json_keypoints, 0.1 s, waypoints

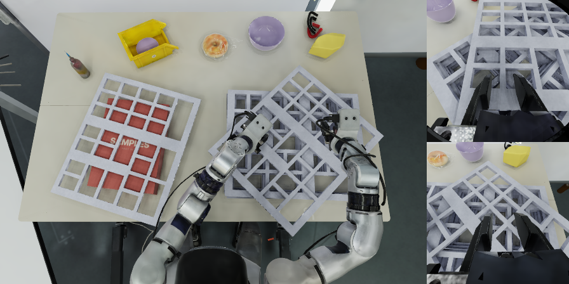R 406 -326 152, 77 3 -63, 3 -100 -1, 35. L 395 -137 103, 53 -57 -63, -72 -69 1, 35. Camera 149 2 880, 26 1 -97, 1 -100 -1
{"right": {"points": [312.8, -329.5, 227.5, 404.7, -298.8, 151.7, 406.4, -353.4, 151.3]}, "left": {"points": [330.5, -69.4, 178.8, 374.8, -156.2, 103.7, 414.3, -118.4, 103.1]}}

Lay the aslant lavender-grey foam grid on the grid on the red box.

{"right": {"points": [312.6, -329.7, 228.0, 404.7, -298.9, 152.3, 406.4, -353.8, 152.0]}, "left": {"points": [328.7, -69.8, 162.1, 373.2, -156.8, 87.3, 412.7, -118.5, 86.4]}}
